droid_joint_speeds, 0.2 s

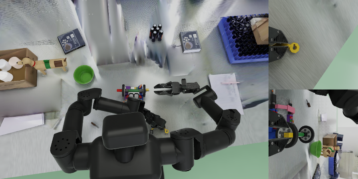R joints -26 -65 62 -79 -53 -35 62, 374 -192 146, 5 97 -25, 100 -5 1, 24. L joints -60 7 -106 -105 30 38 -24, 129 -233 42, -34 -57 -75, -83 56 -5, 8. Camera 43 -41 1224, 30 -1 -96, -4 -100 -1

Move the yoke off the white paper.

[0.00, 0.00, 0.00, 0.00, 0.00, 0.00, 0.00, 0.77, 0.09, -0.01, -0.06, 0.18, -0.10, -0.13, -0.01, 1.00]
